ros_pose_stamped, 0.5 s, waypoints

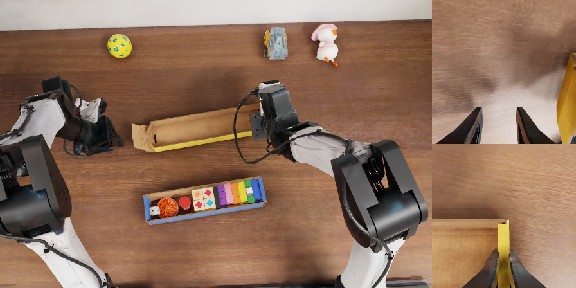R 450 -112 26, 62 9 -78, 16 -99 1, 9. L 383 272 25, 7 -42 -91, 15 -89 42, 31. Camera 33 30 896, 37 -1 -93, -3 -100 0
right_pose: {position: {x: 0.4505, y: -0.1117, z: 0.0259}, orientation: {x: -0.941, y: -0.077, z: -0.330, w: 0.019}}
right_gripper: {position: 0.0086}
left_pose: {position: {x: 0.3829, y: 0.2719, z: 0.0248}, orientation: {x: 0.973, y: 0.083, z: 0.018, w: 0.217}}
left_gripper: {position: 0.0307}

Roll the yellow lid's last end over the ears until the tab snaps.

right_pose: {position: {x: 0.4490, y: -0.1096, z: 0.0251}, orientation: {x: -0.942, y: -0.077, z: -0.326, w: 0.023}}
right_gripper: {position: 0.0005}
left_pose: {position: {x: 0.3864, y: 0.2460, z: 0.0309}, orientation: {x: 0.948, y: 0.080, z: 0.026, w: 0.306}}
left_gripper: {position: 0.0314}
